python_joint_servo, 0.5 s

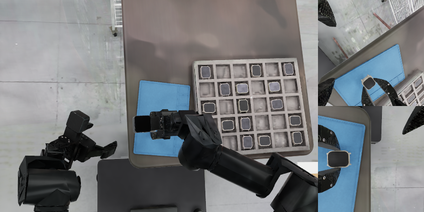R joints -27 -5 67 -79 34 55 57, 322 78 -109, 0 25 -97, 100 5 1, 38. L joints 17 21 2 -104 -5 48 -52, 302 236 -91, 28 -51 -81, -57 -77 29, 99. Camera 281 190 843, 12 -15 -98, -2 -99 14
right.servo_j([-0.467, -0.089, 1.170, -1.379, 0.594, 0.968, 0.998])
right.gripper.move(0.038)
left.servo_j([0.303, 0.375, 0.040, -1.819, -0.083, 0.846, -0.901])
left.gripper.move(0.099)

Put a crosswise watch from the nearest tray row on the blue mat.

right.servo_j([-0.487, -0.066, 1.188, -1.245, 0.492, 0.888, 0.898])
right.gripper.move(0.035)
